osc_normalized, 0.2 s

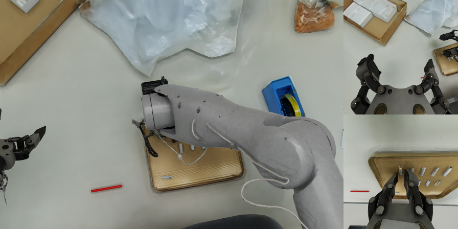R 434 14 17, 0 0 -100, 2 -100 0, 16. L 457 340 262, 78 -22 -59, -28 -96 -1, 121. Camera 192 43 1201, 24 -4 -97, -16 -99 0

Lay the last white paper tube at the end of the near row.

[-0.001, 0.000, 0.092, 0.000, 0.000, 0.006, 0.74, 0.000, 0.000, 0.000, 0.000, 0.000, 0.000, -1.00]
